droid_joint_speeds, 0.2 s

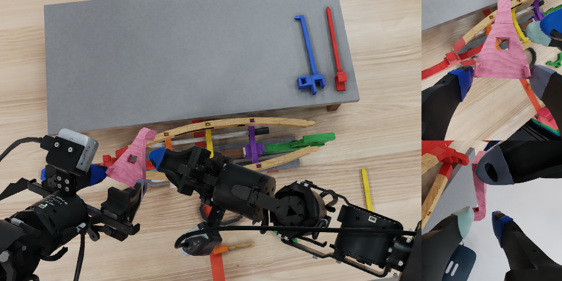R joints 27 31 -69 95 -67 2 8, 286 65 188, 50 80 -33, -2 38 92, 22. L joints 3 -48 19 110 -61 -4 42, 267 116 172, 46 -55 -70, -48 -81 32, 57. Camera 130 14 824, 26 -3 -97, -12 -99 0

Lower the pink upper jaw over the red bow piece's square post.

[0.04, -0.13, 0.00, -0.16, -0.03, -0.01, 0.03, 0.78, 0.00, 0.00, 0.00, 0.00, 0.00, 0.00, 0.00, 0.54]
